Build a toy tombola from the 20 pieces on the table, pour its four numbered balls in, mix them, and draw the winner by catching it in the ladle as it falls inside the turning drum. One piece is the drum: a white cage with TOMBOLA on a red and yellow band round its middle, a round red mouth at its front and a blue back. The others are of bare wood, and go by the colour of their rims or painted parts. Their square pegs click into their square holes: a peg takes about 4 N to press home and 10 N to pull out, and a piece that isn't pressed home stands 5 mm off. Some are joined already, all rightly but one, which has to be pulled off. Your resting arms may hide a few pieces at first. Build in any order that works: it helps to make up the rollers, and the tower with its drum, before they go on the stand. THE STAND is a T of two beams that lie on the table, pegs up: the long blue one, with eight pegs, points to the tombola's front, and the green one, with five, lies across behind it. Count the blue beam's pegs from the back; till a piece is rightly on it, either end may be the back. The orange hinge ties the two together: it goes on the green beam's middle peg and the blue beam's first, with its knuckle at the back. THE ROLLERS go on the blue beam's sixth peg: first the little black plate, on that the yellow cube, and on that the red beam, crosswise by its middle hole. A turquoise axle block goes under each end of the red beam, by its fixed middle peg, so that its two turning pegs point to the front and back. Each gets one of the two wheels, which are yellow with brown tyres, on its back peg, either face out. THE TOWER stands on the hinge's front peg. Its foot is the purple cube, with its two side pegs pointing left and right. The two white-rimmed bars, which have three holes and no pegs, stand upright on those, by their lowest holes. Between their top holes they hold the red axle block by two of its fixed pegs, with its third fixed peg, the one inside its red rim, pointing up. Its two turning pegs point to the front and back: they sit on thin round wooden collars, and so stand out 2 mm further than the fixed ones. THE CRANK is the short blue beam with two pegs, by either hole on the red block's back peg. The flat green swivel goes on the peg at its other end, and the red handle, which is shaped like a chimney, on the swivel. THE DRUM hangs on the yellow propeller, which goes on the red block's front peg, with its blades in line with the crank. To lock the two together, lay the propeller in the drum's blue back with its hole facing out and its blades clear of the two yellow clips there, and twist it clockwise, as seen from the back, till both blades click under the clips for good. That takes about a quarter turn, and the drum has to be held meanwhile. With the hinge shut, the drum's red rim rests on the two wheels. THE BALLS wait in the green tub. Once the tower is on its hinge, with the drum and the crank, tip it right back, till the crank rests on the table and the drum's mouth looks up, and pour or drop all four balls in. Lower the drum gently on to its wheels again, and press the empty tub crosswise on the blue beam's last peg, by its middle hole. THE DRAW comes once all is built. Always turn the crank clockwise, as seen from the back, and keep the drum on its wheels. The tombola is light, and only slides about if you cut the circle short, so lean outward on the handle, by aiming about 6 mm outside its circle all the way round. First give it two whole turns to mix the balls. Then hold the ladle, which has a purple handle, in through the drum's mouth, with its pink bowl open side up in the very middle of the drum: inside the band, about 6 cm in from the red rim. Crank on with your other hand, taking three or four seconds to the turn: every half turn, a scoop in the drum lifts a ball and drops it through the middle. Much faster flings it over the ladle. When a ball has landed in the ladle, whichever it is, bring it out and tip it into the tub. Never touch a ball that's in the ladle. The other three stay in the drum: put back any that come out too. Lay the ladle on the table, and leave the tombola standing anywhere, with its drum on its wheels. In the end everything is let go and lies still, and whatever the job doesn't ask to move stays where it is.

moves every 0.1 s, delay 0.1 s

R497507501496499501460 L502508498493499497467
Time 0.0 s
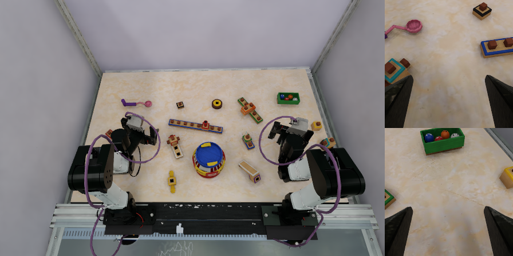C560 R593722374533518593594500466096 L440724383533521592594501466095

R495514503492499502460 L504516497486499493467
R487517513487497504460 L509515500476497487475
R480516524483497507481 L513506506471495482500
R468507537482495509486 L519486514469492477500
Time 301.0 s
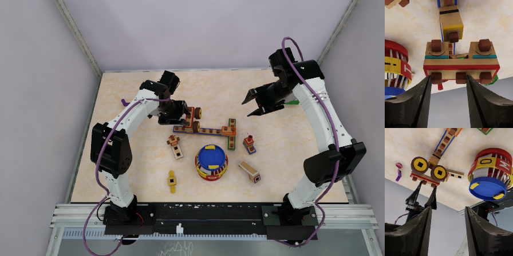C560 R541676368468592521534532412044 L485708377525596514512483598045

L493507493496499501490
L493507493495500501490
L492507493495500502490
L493504494496500501490
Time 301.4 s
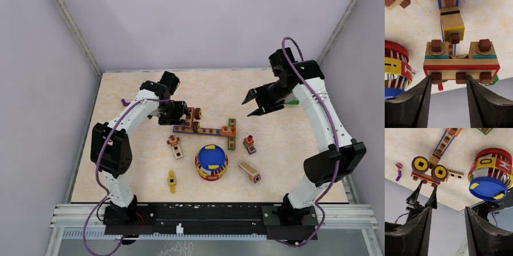C560 R541676368468592521534532412044 L484708377525596514512483598045

L494504494496500502490
L496504494497500501490
L498503494
L499503496
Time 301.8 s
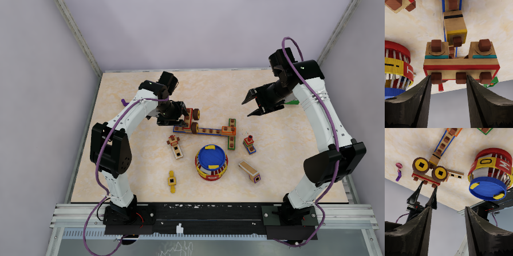C560 R541676368468592521534532412044 L483709376524596511511486598045

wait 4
L501501502
L501503504501500499490
L501503503
L501503503
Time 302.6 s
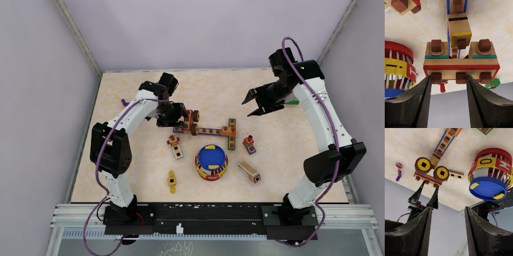C560 R541676368468592521534532412044 L483710375524597510511487599045

L501503504
L502502506503500499490
L502503506
L502503506
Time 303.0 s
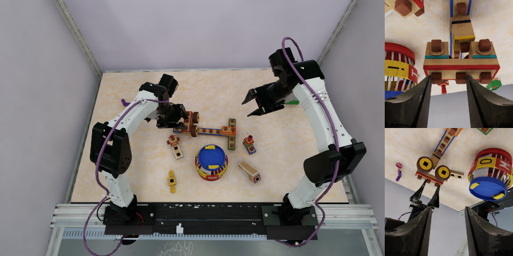C560 R541676368468592521534532412044 L482712375524597509511488599045

L502502507
L502500507
L502500508
L502500509
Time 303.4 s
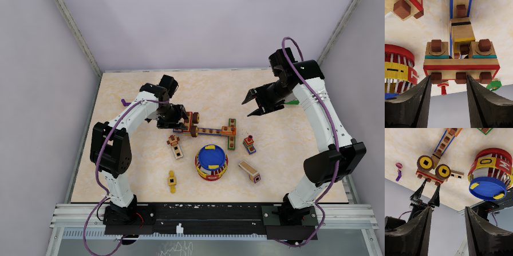C560 R541676368468592521534532412044 L483712375524597509511488599045

L502501509
L502501508
L501502507501500499490
L501503506500500500490
L502504507498500500490
L502505508
L502505508
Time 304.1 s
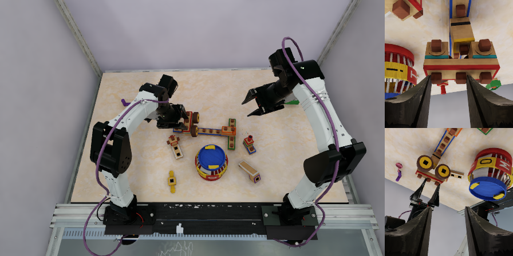C560 R541676368468592521534532412044 L482712375525596508511489599045

L502506507
L501506506
L501506506
L501506506
L502506506
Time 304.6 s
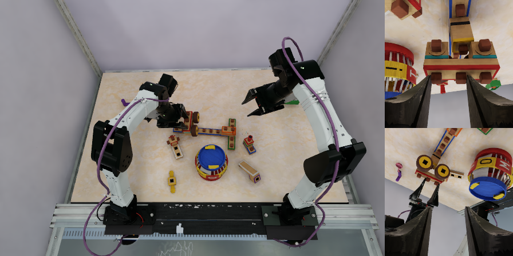C560 R541676368468592521534532412044 L483712376525596507511490599045

L501506506
L501506505
L500506503
L500506502
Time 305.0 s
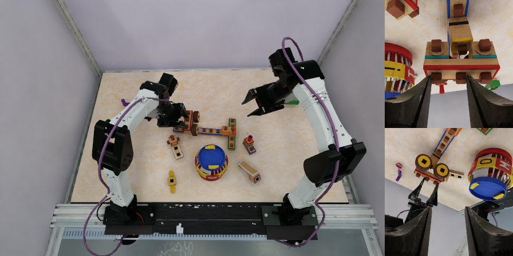C560 R541676368468592521534532412044 L483712377525596507511490599045

L500505502
L500505502
L500505502
L500505501
L500505501
L500505501
L500505501
L500505501
L500505501
L500503501
L500501502500500500490
L500500503
L500500504
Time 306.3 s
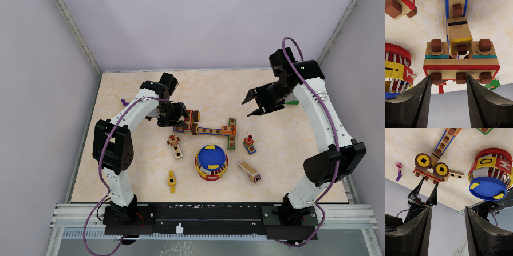C560 R541676368468592522534532412044 L483713377525596507511490599045

L500499505
L500489505
L500485505504500498490
L500486505504500498490
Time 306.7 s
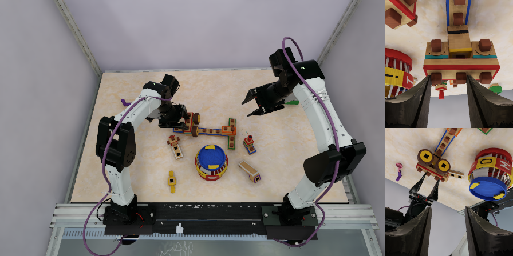C560 R541676368468592522534532412044 L483717377524597504511493599045

L499487504504500499490
L499488503505501499490
L499490503503501499490
L499491503501500499490
L499492502499500499490
L499493502497500500490
L499493502496500500490
L498493501496500500490
L498494501
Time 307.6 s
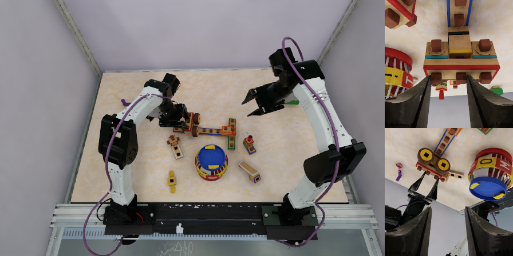C560 R541676368468592522534532412044 L484717378524597500512497599045

L498493500
L497490500
L497490500
L497490501
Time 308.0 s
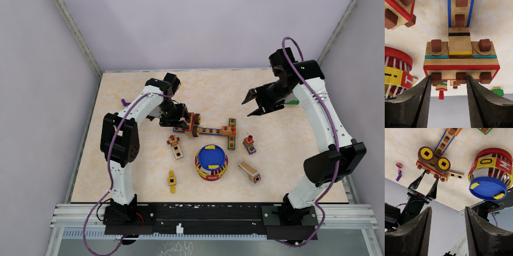C560 R541676368468592522534533412044 L484718379524597498512499599045

L497490501
L497490500
L498491500
L499491500
L500491501
L501492501
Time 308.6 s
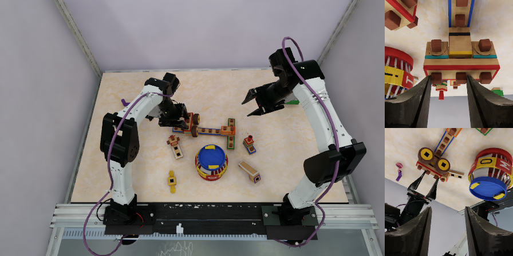C560 R541676368468592522534533412044 L483718378524597498511500599045

L501493501
L501495500
L501495500
L501495500
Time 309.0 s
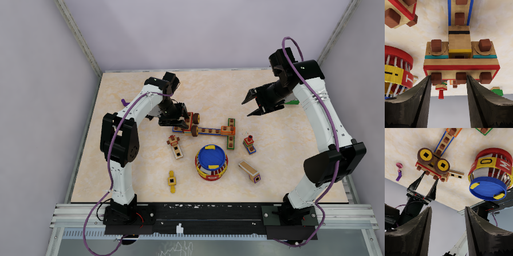C560 R541676368468592522534533412044 L483717379524597498511499599045

L500496500
hold
hold
L501502500
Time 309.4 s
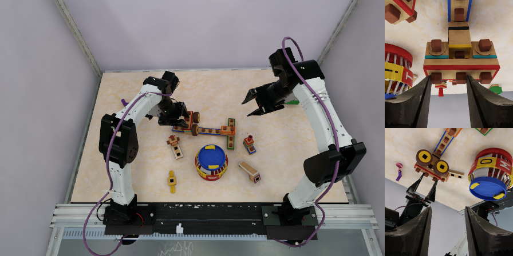C560 R541676368468592522534533412044 L483715379524597499511498599045

L500503500
L500503499
L500503499
L500503499
L500503499
L500503499
L500503499
L499503499498500500490
L498503500496501500490
L498504501497501500490
L498505502
L499506502
L501508502
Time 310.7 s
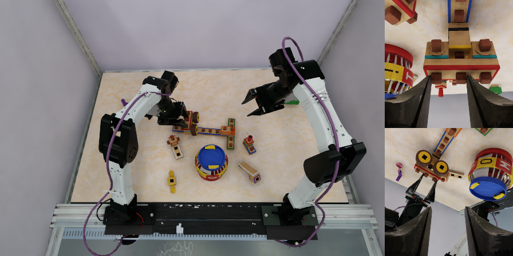C560 R541676368468592522534533412044 L482715379524597499511498599045

L501509502
L501510502
L502511501
L503511500
L504512499
L505512499
L506512498497501501490
L506512498497501502490
L506512498497501504490
L505511499498501506490
L505509500499500505490
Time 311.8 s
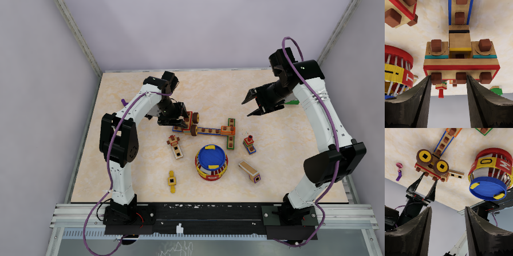C560 R541676368468592522534533412044 L482716379523597498512499599045

L505506501499500504490
L505505501
L504504501
L504505500
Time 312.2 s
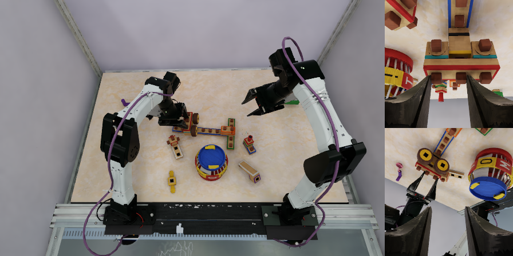C560 R541676368468592522534533412044 L483717379521598498512499599045

L504504500
L502504500
L501502500
hold
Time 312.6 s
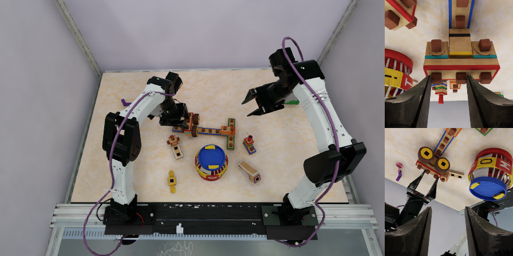C560 R541676368468592522534533412044 L483718379519598497512500599045

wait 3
L497504499499500504490
L493507497498499509490
L493509496498499512490
L493510496498499512490
L493514495498500512490
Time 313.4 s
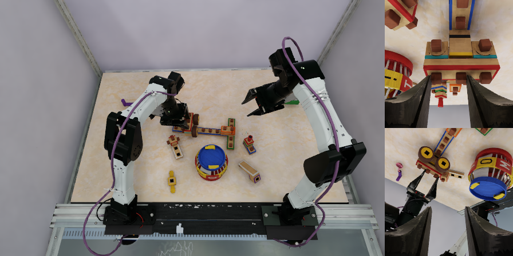C560 R541676368468592522534533412044 L484718379514599498511501599045

L493519494497500512490
L492521492496501510490
L491522491494501508490
L490522491494501507490
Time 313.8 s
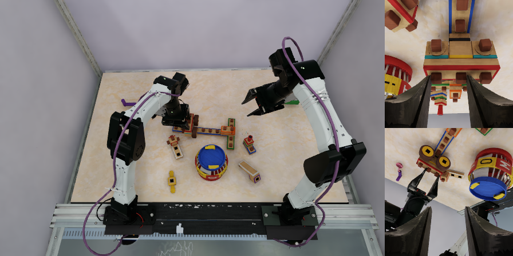C560 R541676368468592522534533412044 L484719379508600498511501599045

L490522490493501507490
L490522490493501507490
L489522490493501507490
L493514493496501504490
L497505496498501502490
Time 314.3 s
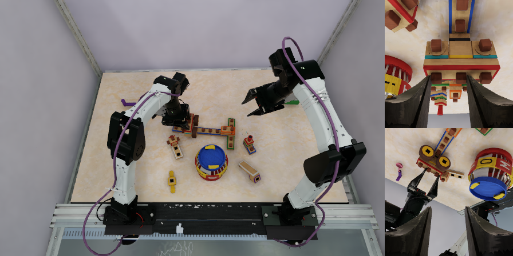C560 R541676368468592522534533412044 L484719379508600498511501599045

L499502498499501501490
L501498500501501500490
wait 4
L500500500500500500514
L500501500500500500514
L499501499499500500513
L498501498
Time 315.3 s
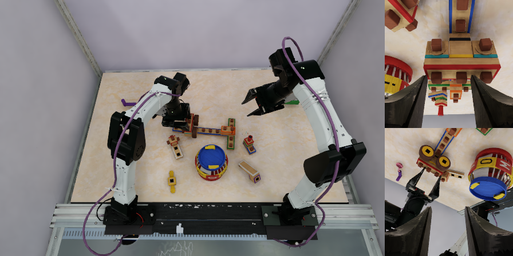C560 R541676368468592522534533412044 L484719379508600499512500599057

L494499497498499501500
L491497496497499501500
L487487494496501501500
L483477492495503501500
L482463487498515497500
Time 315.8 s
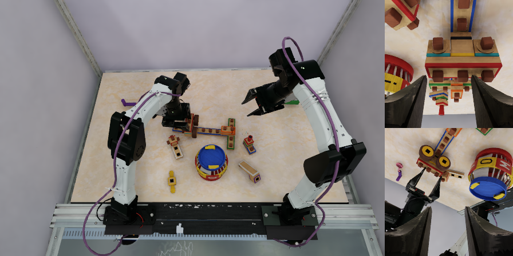C560 R541676368468592522534533412044 L484718378508600498513501599058

L478455482500525494500
L478458473504536490500
L481457468510544487500
L484460461514548485495
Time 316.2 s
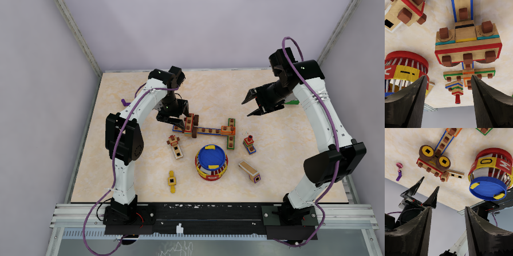C560 R541676368468592522534533412044 L481709376511599498533499594058

L485469457515550485495
L485480459515550486500
L484488462517549487500
L484494463519549487500
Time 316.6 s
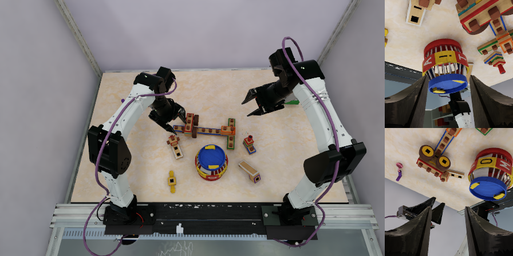C560 R541676368468592522534533412044 L477700363523597501570483570054

L484495463521549487500
L485497466523549487500
L486500469524549487500
L486506470526548487500
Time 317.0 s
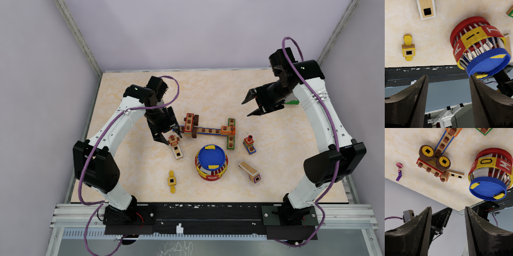C560 R541676368468592522534533412044 L473700350533594503590468529054

L486509471527548487500
L487512473529548487500
L489513476530547487500
L492516479532547488500
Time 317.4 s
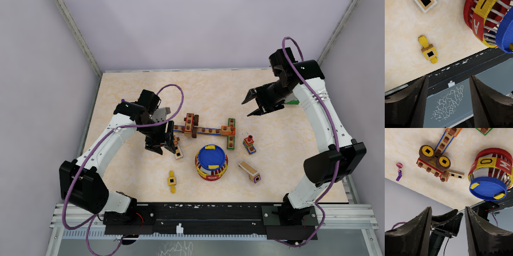C560 R541676368468592522534533412044 L468703339543590505589458481054

L493519481533546488500
L495521483534546488500
L497522485535545488500
L500523487537544488500
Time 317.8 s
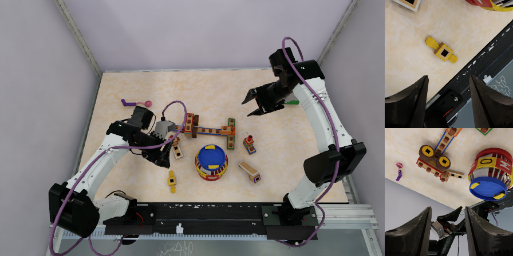C560 R541676368468592522534533412044 L464710331553585507568463437054

L502524489538544488500
L504525491538541488500
L506526493538539489500
L508527494530530490500
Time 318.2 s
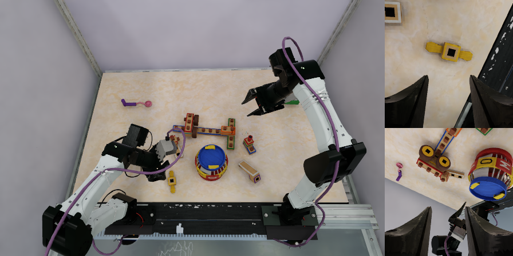C560 R541676368468592522534533412044 L463719324562578509535483408054

L510526496522521492500
L511519497512512493500
L510513497505506494500
L509507497502504495500
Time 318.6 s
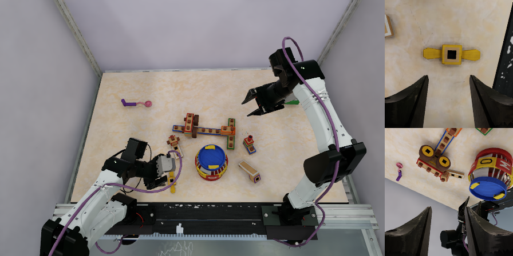C560 R541676368468592522534533412044 L463727322566574512517500401054

L506504497500503495500
L505503496500503496500
L505503496499502496500
L505503495499502496500
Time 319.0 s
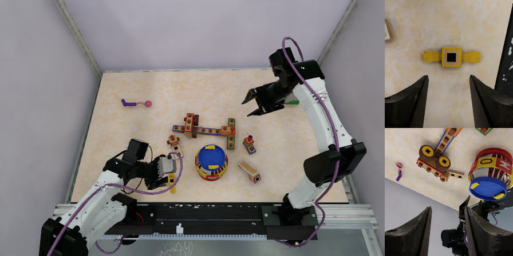C560 R541676368468592522534533412044 L464727322567573511516501401054

L504503496499502496500
L504503496499502496500
L504502497500502496500
L504501498500502497500
L503499500
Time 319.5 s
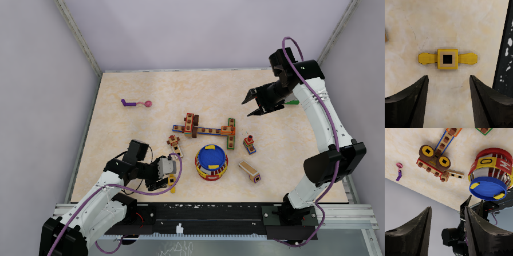C560 R541676368468592522534533412044 L465728321569572509514499401054

hold
hold
hold
hold
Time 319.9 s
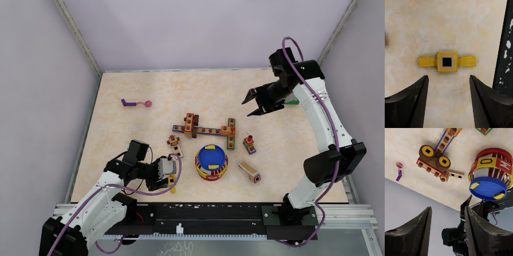C560 R541676368468592522534533412044 L466728321570571509513500401054

hold
L501501503501499500500
L502503505
L504505507502498500500
L505509507502498500500
L505511506
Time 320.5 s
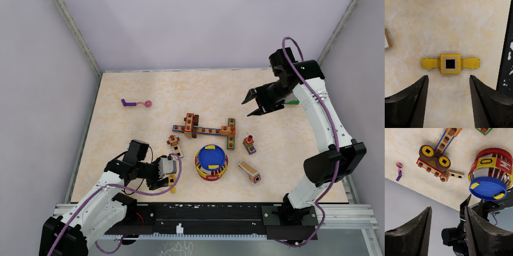C560 R541676368468592522534533412044 L466728322571570510513502401054

L505512505500497501500
L504512506500496501500
L504513506500496501500
L503513506500496502500
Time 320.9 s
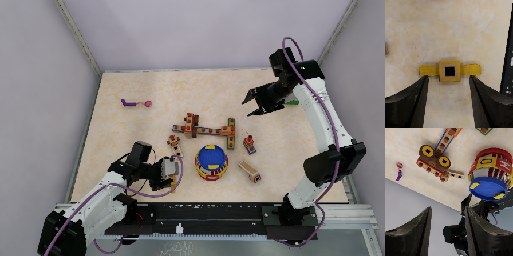C560 R541676368468592522534533412044 L469731322572569510512502401054

L503513505500496502500
L501511504500497503500
L499510502500497503500
L497507502500496504490
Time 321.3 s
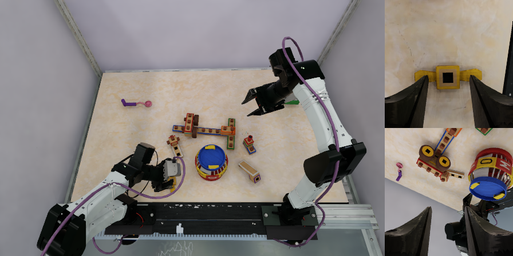C560 R541676368468592522534533412044 L470735322572568509511501401054

L496506502499496504490
L496505502499496504487
L496505503499496503493
L496504503500496503495
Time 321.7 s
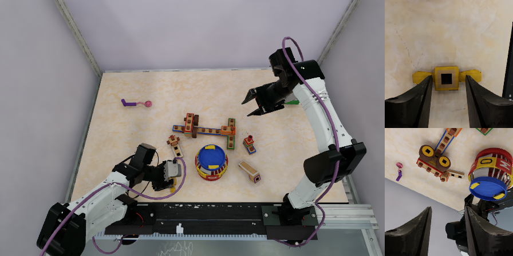C560 R541676368468592522534533412044 L470735321572569508511501401041

L496504503500497503500
L496503502499497503500
L497502502
L498501501500499501479
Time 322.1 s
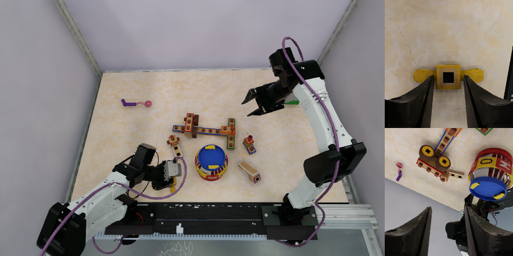C560 R541676368468592522534533412044 L470736322570570510513501401039

L500500501500500500479
L500499500500500500484
L500500500500500500487
L501499500500500500487
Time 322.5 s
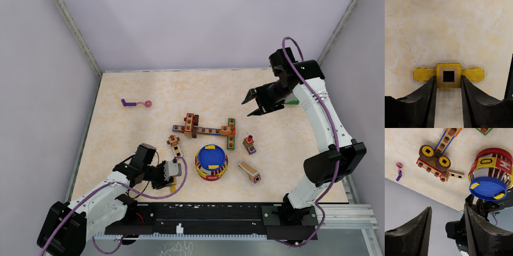C560 R541676368468592522534533412044 L469737322570571510514500401031

L500499500500500500487
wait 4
R496499503505494501540 L499499498499500501490
R492498505510488503540 L498499496498500501490
R486498504519477505539 L497493494496500502490
R482500500526468506512 L495488491494499503490
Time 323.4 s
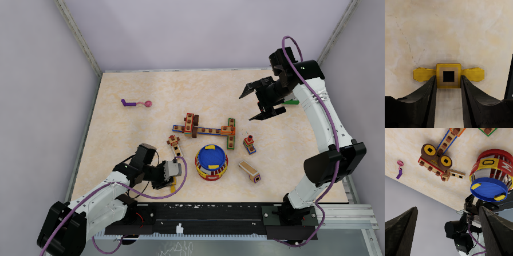C560 R540676369466591524537537415085 L469737322570571510514500401031

R479503495532461506508 L493474491492497505490
R477504493537457506500 L493462495493494505490
R477507490539456505500 L496451505493486508490
R478510488540456504500 L498449511492479511490
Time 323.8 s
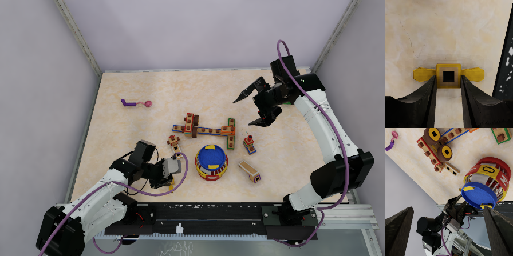C560 R537678365453582532558556442094 L468729322567574509518496402031

R481511488542458504500 L504453517492472512490
R482512487543459503500 L508457524493467512490
R484513486544461503500 L513465526494464510490
R484512486545462503500 L517467528497462508490
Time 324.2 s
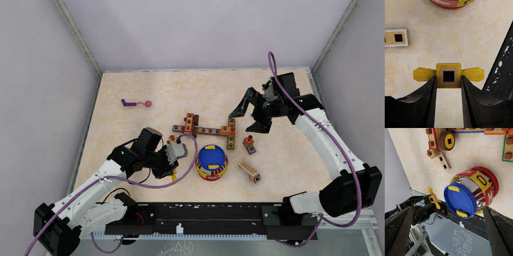C560 R533684359438570536570570487094 L472713327557580519537495407031

R485513485546463502500 L524469528500462504490
R486514485547464502500 L529468528503462501490
R486515484549465502500 L534470528505462497490
R487515484549467502500 L537472527506462494490
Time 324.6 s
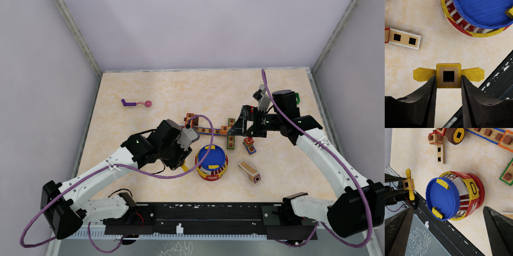C560 R531691352426555537566566534094 L481705333544584532563496423031

R487515483550468502500 L541474525508463490490
R487514483551469502500 L545474524510464486490
R488514482551471503500 L550475522511466483490
R488514481551472503500 L552475520512468480490
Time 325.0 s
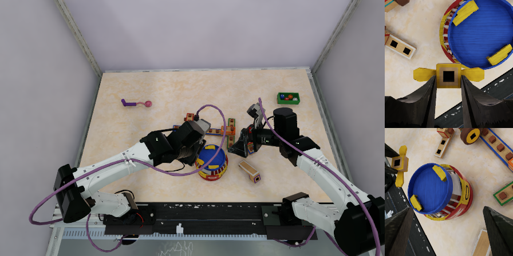C560 R529700344414539534549540578094 L495701336536580548584495446031

R489514480550475503500 L550482516511474480490
R489514480549477503500 L546489512510479482490
R486515485536484503500 L530497509507487488490
R484515490524489503500 L518503507505494493490
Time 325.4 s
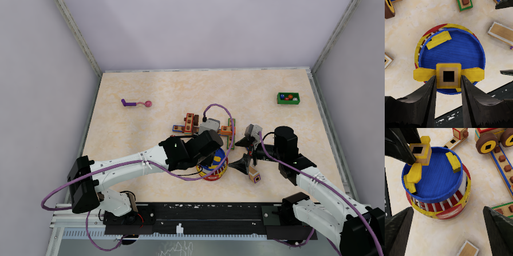C560 R527707337408527529532510594094 L507702336535574557591488460031

R485513494511493502500 L506502508504497496490
R489514496503497500500 L500503506504498498490
R495512498500499499500 L498503505503498500490
R498511498 L498500506503498499490
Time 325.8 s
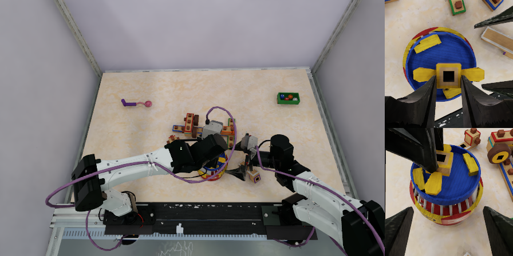C560 R523710334405523523523499597094 L510704336536573558591486461030

R500510499 L499497506504498499490
R500510499 L499497506504498499490
R500510500 L499497506504498499490
R500509500 L499497507504498499490
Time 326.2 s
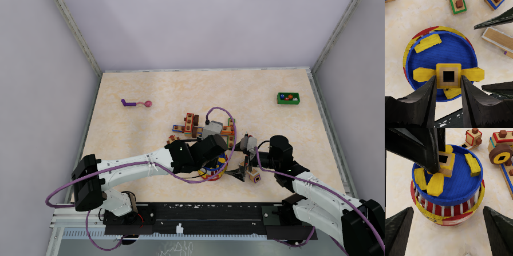C560 R523710333405523523523499597094 L510704336536572559591486461030

R500509500 L499497506503498499490
R500508500 L499496504
R500505500 L499497503
L499498501
